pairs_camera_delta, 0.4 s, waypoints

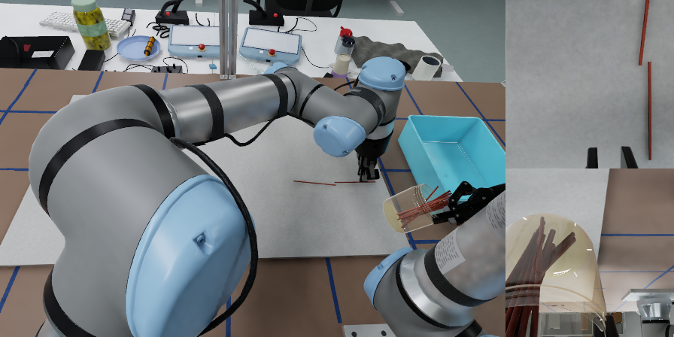R 398 107 641, -90 31 31, 6 79 -61, 4. L 283 17 767, 16 60 79, 4 -80 60, 18. Camera 711, 7 -61 -79

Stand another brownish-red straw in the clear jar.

R: position x=+0 y=+0 z=+0 rotation rx=-0.3 ry=+0.0 rz=+0.1 grip=-4 | L: position x=-60 y=-1 z=+64 rotation rx=-0.6 ry=-9.6 rz=+9.6 grip=-1
